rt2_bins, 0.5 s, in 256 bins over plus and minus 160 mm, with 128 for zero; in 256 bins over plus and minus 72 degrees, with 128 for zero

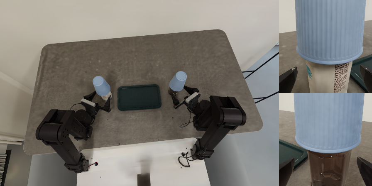R 349 -254 73, 86 50 -13, 50 -86 -1, 87. L 366 183 74, 87 -48 -12, -48 -88 1, 87. Camera 28 -10 867, 38 -2 -92, -10 -100 -1

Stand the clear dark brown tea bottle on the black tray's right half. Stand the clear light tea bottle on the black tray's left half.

0 139 134 127 127 128 128 118 139 123 127 128 128 128 118
